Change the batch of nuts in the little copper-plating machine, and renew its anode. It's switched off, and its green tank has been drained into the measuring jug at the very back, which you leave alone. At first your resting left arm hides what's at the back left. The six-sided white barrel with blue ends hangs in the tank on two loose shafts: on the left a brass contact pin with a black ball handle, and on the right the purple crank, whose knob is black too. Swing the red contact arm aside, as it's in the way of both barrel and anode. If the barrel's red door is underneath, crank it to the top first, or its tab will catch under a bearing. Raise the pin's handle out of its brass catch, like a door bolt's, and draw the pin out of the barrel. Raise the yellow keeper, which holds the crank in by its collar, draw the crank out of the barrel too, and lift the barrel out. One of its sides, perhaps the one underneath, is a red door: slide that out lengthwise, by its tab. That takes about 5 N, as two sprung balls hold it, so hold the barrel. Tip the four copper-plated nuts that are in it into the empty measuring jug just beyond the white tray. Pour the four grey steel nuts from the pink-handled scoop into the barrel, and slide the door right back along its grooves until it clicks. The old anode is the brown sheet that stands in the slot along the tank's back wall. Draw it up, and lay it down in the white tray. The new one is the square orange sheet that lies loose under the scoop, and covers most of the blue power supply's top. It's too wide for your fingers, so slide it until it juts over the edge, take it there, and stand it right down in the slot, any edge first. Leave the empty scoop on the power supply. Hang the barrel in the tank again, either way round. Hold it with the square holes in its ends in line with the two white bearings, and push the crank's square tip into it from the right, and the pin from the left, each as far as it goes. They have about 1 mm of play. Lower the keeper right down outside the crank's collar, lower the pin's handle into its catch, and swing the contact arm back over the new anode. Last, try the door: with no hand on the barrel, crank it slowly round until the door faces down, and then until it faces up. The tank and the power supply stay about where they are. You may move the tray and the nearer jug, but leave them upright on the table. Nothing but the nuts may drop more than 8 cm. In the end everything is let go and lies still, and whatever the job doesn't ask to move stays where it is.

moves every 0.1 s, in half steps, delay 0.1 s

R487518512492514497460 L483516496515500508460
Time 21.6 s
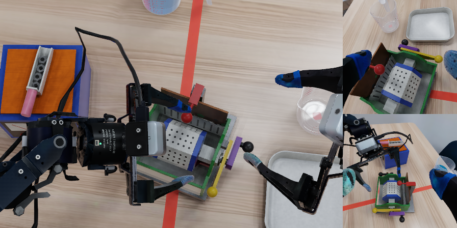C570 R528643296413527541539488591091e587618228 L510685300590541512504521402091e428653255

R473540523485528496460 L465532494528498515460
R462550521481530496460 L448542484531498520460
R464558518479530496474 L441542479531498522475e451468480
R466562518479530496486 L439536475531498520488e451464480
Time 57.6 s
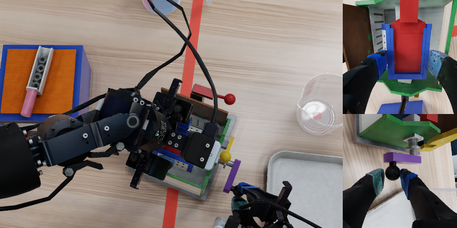C570 R528711287464556575525429565019e572646222 L503705306533594512463524410049e439644278

R510506497
R504504500
hold
hold
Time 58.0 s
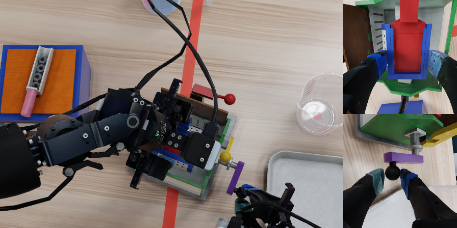C570 R528711287465557575525429566019e572646221 L503705306533594512463524410049e439644278

hold
hold
hold
R496496500
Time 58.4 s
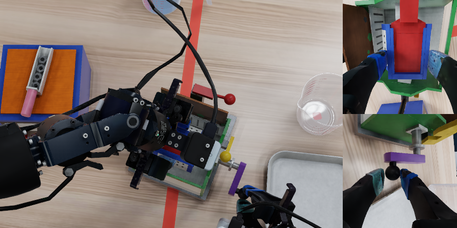C570 R529712286466558574525429566019e572646221 L503705306533594512463524410049e439644278

R494496501
R496496502
R496496502502498500511 L500484500
R498496502502498500511 L500468500498500498490
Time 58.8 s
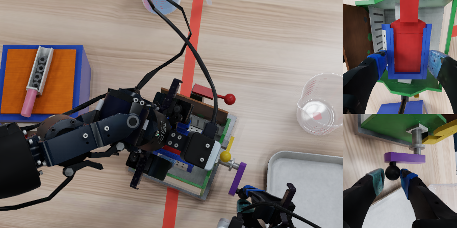C570 R529712286466558574525429566023e572645221 L503704306533594511462524410049e439644278

R506478483502500504540 L500456504
R514460464505502507540 L499456506500498496490
R507454471510502519540 L500456504499500494490e484472516
R497456488513502527529 L500458504e484468516
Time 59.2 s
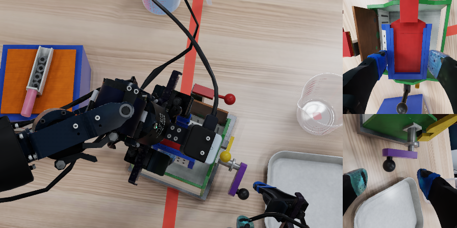C570 R531706281463552577530429563074e574642219 L503696306535593510463523410049e437641279

R492454501518506530516 L499446508
R490454503520506534505 L501434508502496498490
R488458503518506534500 L513432505495488493490
R491462505518506532500 L520438500491480489490
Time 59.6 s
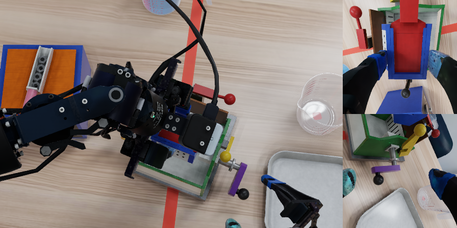C570 R528697282455531584550431553090e574641216 L504685306536593509466522408049e435636282

R489462507520506532500 L522442501486474488490
R491464509518506532500e471522477 L525442503486472488490
R489464511518506532500e467526478 L523442509487470490490
R491464511518508534500 L529440505486472488490
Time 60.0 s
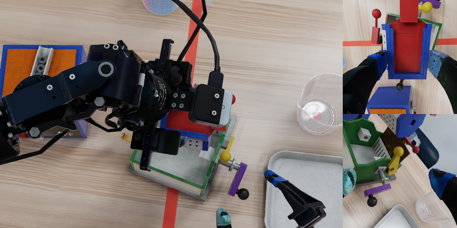C570 R526689284453508588567439541090e570644213 L507674307540591508489514402049e436633284

R487464512518506534500 L530440500488472487490
R488466514518506534500 L533444492488472487490
R490464517520506534500 L537454475490472487490e512484513
R492466519520506530500 L538466467490474487490e509484511
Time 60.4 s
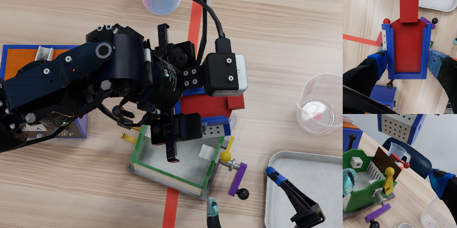C570 R524682285457485589582453532090e565649212 L513663306545588511515505401049e438631286

R494476515512504519500 L525478473495488493490
R493476513512504519500 L513490488
R496470515515504522500 L507496495
R494472515513504523500 L506498497
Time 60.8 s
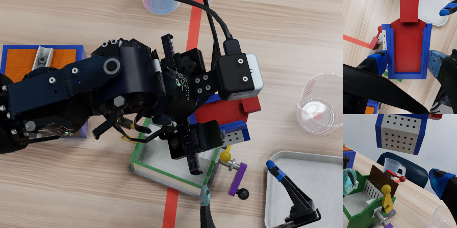C570 R522677287463471588590464526090e560652213 L516661303547588512520502402049e439629287

R497484510507502511500 L504500498
R499488508507502507500 L504500498
R499484510507502509500 L504500498
R497482510508502513500
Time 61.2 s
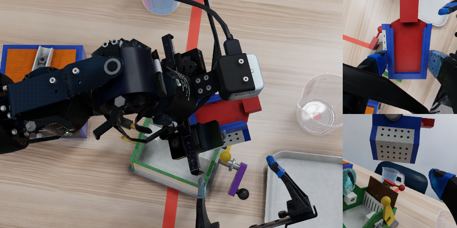C570 R522675288467465587593470523090e557654214 L516661302547588512520502402049e439629287

R497482510510502513500
R499484510509502511500
R499484510507502509500
R501490506505502505500
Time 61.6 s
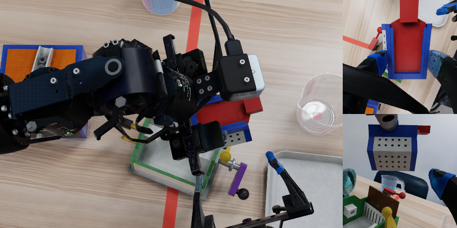C570 R521672289471458586595477521090e555656215 L516661302547587512520502402049e439629287

R500494504
R500496504
R500496504
R500496504
R500498504
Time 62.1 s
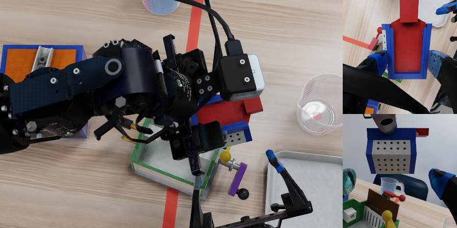C570 R521672289472457586595477520090e555656215 L516661302547587512520502402049e439629287

hold
hold
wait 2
R492490517
R484484532
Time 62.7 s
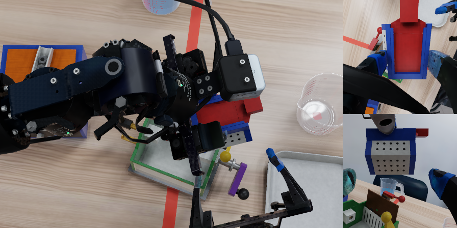C570 R521672291472457586595477520090e554656216 L516661302547587512520502402049e439629287

R482482534
R486486520
R488490516
R488492518498498500500
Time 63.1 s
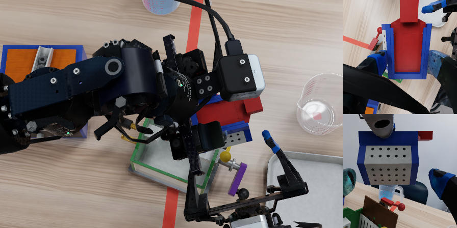C570 R519670296472457586595477520090e554657218 L516661302547587512520502402049e439629287

R488488518
R488490514
R489492511
R489492511
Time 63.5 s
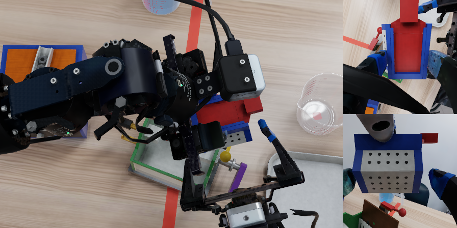C570 R518668299472457586595478520090e553658220 L516661302547587512520502402049e439629287

R489492511
R489492509
R493496505500498502460
R494498501500498502460
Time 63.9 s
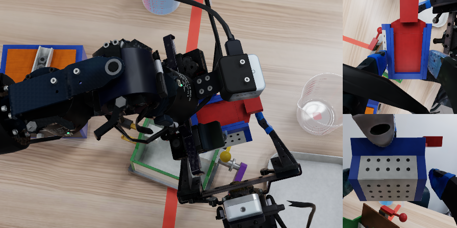C570 R517667301472457586595478520076e553658221 L516661302547587512520502402049e439629287

R496500498500498500470
R496500500500500500477
R496500500500500500477
R496498500500498500477
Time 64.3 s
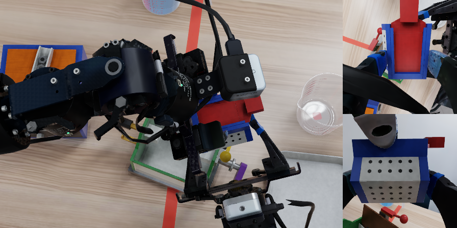C570 R517667301472457586595478520069e553658221 L516661302547587512520502402049e439629287

hold
hold
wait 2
L500498500500500500514
L500496500500500500514
